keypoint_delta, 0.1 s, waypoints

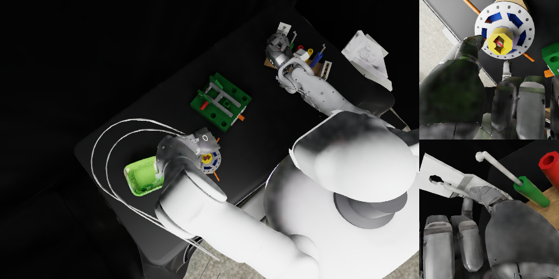R 278 1048 640, 30 6 95, 95 7 -30, 3, tips -37 -90 190, -36 -99 190, -22 -78 94, -2 -80 88, 17 -86 79. L -25 1036 146, -11 99 -13, 64 17 75, 51, tips -57 67 193, -56 129 193, -27 82 91, -7 83 86, 12 89 76. Camera 1208, -1 98 20, 100 1 0

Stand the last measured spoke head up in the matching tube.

R499492499505499498497498501i500500500 L500500500503501504497498497t500501500i501498500
